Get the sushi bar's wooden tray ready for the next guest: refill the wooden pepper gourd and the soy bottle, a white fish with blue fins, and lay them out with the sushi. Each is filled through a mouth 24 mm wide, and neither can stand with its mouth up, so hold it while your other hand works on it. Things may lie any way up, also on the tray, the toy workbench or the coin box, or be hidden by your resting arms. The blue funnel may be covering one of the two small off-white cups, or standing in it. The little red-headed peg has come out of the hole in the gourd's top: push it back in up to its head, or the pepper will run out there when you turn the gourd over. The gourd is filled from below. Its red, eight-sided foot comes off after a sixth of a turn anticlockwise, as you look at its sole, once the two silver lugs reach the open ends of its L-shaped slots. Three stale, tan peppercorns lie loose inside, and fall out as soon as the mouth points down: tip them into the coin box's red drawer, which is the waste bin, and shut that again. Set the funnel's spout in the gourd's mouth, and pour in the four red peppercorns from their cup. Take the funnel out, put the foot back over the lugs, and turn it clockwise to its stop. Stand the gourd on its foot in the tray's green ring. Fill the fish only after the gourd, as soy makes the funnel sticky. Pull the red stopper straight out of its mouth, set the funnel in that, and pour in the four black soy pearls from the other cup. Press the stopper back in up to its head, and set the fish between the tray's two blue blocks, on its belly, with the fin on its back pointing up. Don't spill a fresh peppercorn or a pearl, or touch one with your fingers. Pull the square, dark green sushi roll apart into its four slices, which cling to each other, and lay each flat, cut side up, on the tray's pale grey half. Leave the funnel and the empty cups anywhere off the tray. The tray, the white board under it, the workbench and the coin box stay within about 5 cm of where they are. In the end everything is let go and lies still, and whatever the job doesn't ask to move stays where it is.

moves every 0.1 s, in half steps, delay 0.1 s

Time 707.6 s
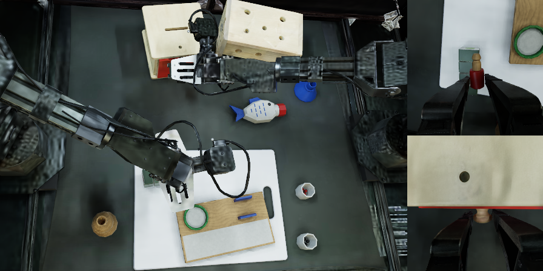C569 R519706360463580547593530522024 L516696288516598507528502404017

L589520519498476494490
L588524533497474492490
L562510523499484492490
R503502492 L558508530497486492490
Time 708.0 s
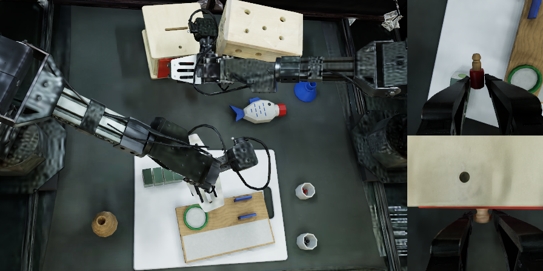C569 R519706360463580547593530522024 L528702290516598508542501409017

R505502484 L563514537497484492490
R506500476 L573522548495482492490
R506500478 L553510540496486494490
R511502465 L549512540497488492490
